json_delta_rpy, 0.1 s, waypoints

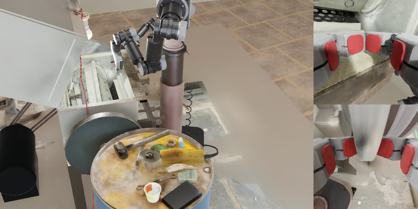R 441 -264 -110, 64 23 -73, 34 -94 0, 14. L 360 -32 28, 15 -58 -80, 32 -74 59, 0. Base. Head 24 60. Camera -99 2079 1378, 7 -79 -61, -100 -9 0

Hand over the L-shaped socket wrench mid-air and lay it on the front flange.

{"right": {"position": {"x": -0.7, "y": -0.4, "z": -3.8}, "rotation": {"roll": -0.4, "pitch": 0.5, "yaw": -0.5}}, "left": {"rotation": {"roll": -0.3, "pitch": 0.2, "yaw": 0.3}}, "head": {"pan": -0.1, "tilt": -0.2}}
